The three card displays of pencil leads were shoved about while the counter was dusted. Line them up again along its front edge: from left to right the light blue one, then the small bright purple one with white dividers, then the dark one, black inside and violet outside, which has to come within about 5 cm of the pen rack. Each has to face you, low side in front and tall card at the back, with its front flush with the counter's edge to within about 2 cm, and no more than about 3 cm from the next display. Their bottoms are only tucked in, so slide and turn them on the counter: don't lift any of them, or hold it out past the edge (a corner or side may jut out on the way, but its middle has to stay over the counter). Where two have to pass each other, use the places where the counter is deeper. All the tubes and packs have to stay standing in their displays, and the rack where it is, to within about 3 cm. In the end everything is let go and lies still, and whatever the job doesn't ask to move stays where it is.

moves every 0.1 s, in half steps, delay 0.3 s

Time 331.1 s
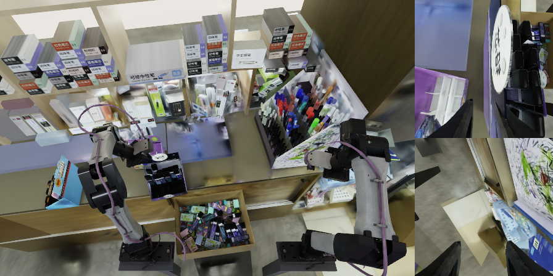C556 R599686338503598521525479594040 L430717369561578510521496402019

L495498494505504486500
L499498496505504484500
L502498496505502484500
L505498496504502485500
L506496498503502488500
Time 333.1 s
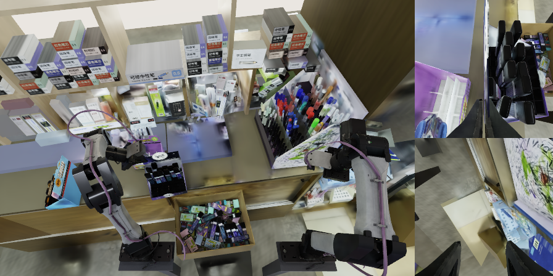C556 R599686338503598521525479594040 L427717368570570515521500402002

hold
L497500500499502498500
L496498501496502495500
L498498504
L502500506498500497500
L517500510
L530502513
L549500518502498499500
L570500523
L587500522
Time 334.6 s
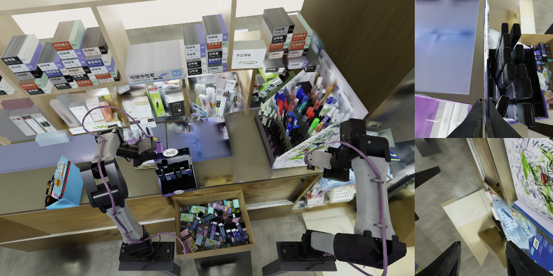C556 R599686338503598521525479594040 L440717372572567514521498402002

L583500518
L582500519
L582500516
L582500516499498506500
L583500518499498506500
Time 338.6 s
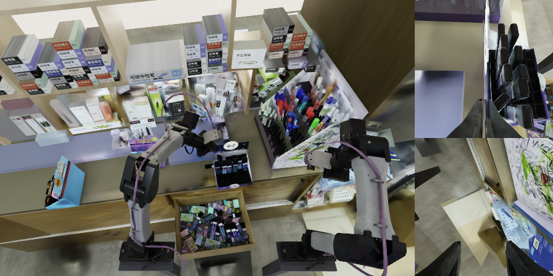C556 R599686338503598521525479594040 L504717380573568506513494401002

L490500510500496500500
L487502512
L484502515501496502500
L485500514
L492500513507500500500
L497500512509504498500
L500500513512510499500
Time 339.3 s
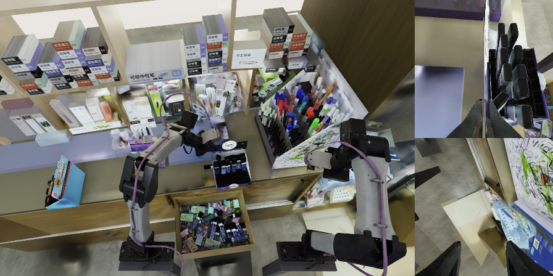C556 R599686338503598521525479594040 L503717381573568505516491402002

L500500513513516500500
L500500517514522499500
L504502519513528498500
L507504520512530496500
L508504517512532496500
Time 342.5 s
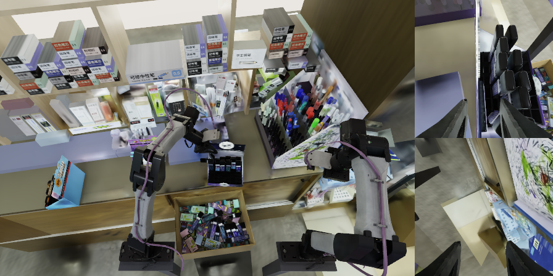C556 R599686338503598521525479594040 L503719382572568489489496401030

L497466510507498500510
L499444506506500501506
L500426503
L496420495
L493430488
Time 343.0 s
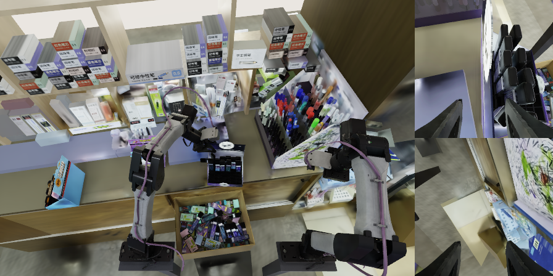C556 R599686338503598521525479594040 L502717384573568492491498400039

L488458467494498512500
L485474456495498516500
L482486449497498520500
L480486450500498520500
L485486456502498519500
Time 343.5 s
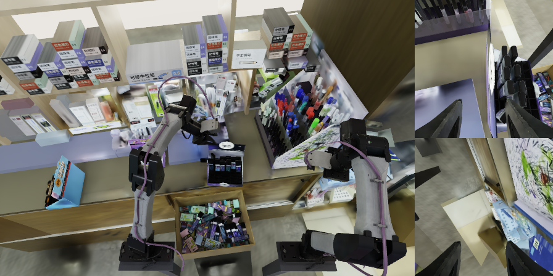C556 R599686338503598521525479594040 L502705385573568494491501400040

L486490465502498516500
L486496468502498516500
L487498472501498514500
L488494474501498514500
L490492473502498513500
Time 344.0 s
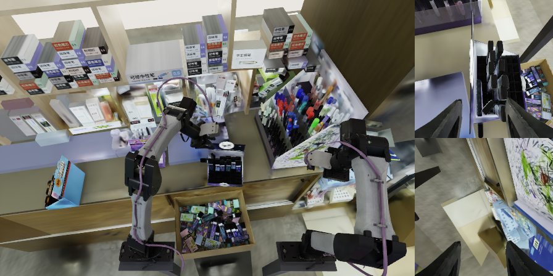C556 R599686338503598521525479594040 L500704379568573494491499400040

L488492471502498513500
L489492476503498510500
L491490484504498509500
L493492488503500508500
L493494490503500508500
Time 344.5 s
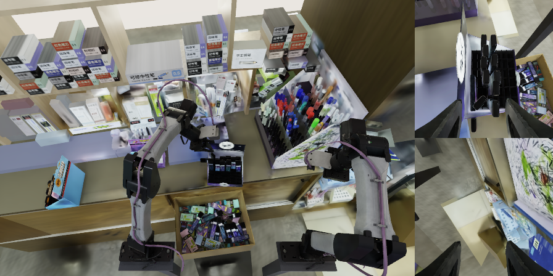C556 R599686338503598521525479594040 L499704376565576493492499400040

L494492489502500506500
L494492489502500506500
L494492489
L496492491
L498496494
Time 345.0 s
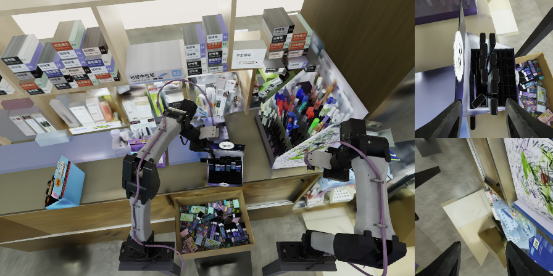C556 R599686338503598521525479594040 L498704376564577494492499400040

L498504497
L499506498
L500506500
hold
hold
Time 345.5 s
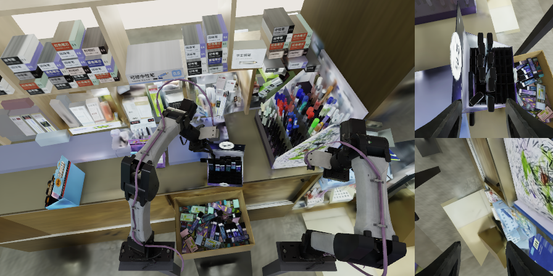C556 R599686338503598521525479594040 L498703374562578495492500400040

L497500502496494501500
L491500504491488502500
L479498506481476504500
L470498507474466505500
L464496509468460504500
L461496514466456505500
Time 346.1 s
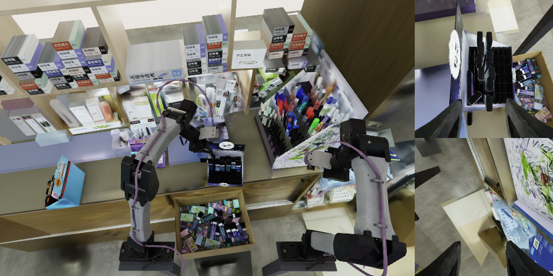C556 R599686338503598521525479594040 L498703374562578494494497400040

L464496515466454505500
L468496514466452505500
L469496516466452505500
L469498516466452505500
L469500516466452505496
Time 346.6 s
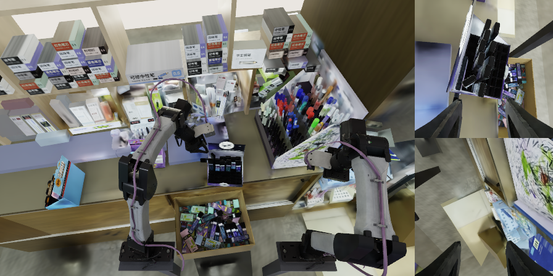C556 R599686338503598521525479594040 L492704374561579493518478404040

L470502517466452505500
L472506516465452506500
L473508518465452506500
L474512519465450506500
L476518518465450506500
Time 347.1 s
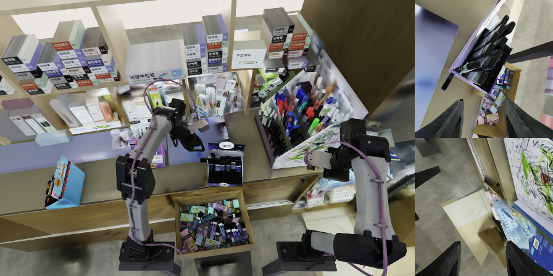C556 R599686338503598521525479594040 L486704375559580494544461419037

L476524518465450506500
L476528518463450508500
L478534517462450506500
L478538517462450506500
L479544516460450507500
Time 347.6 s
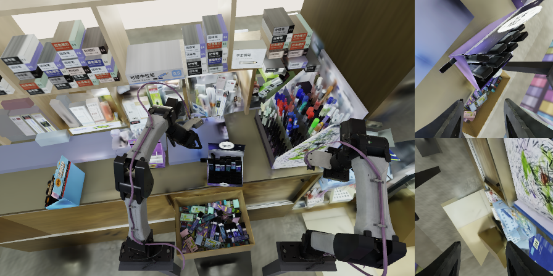C556 R599686338503598521525479594040 L483704376559581495565449444037

L482546519463450508500
L483546520463450508500
L483548520463448508500
L483548520463448508500
L483550520463448508500
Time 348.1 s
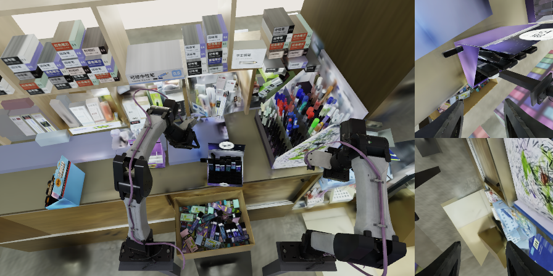C556 R599686338503598521525479594040 L480707377558582495579443476037

L484550519463448508500
L484552519465448506500
L486552518465448506500
L487552520466448508500
L488550521466448508500
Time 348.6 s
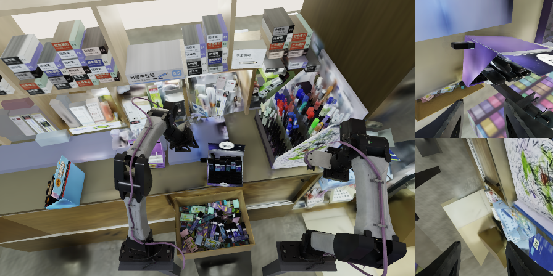C556 R599686338503598521525479594040 L478711378557582495582444511037

L490552520466448508500
L490554517464448509500
L491556514464446509500
L494556515466446508500
L494556512465446506500
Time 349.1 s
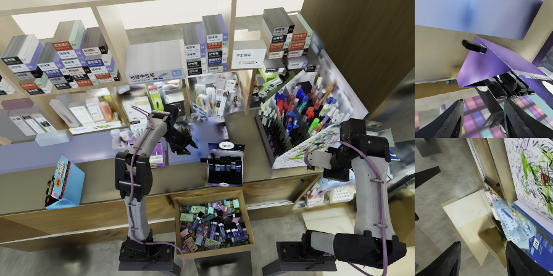C556 R599686338503598521525479594040 L478716379555583495575452545037

L496554515466448508500
L496554515466448508500
L498556514466446508500
L499556508466446508500
L502556509466446508500
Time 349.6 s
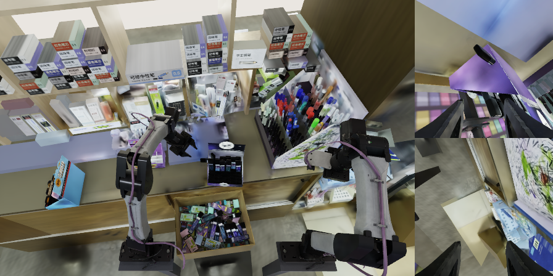C556 R599686338503598521525479594040 L477722380554584496558466574037

L504554509466450508500
L502546509475462506500
L500544507475466506500
L501542504478466507500
L502544503478466507500
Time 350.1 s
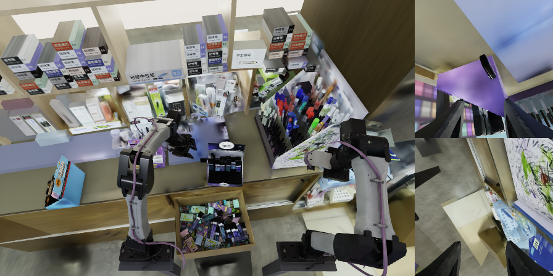C556 R599686338503598521525479594040 L478727381553585498534482592037

L501542502482474506500
L501542502479474506500
L501542504479472506500
L500540503482476506500
L498536501486484505500
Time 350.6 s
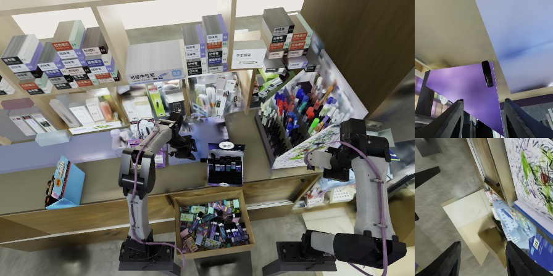C556 R599686338503598521525479594040 L479730381552585498517492598037

L497532500489490506500
L496530501491494504500
L496530501494496505500
L497528500494496505500
L496524498494498505500
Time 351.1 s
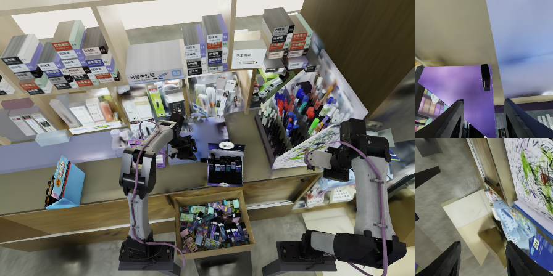C556 R599686338503598521525479594040 L480732381552586499507497600037

L498516497
L499506498
hold
hold
hold
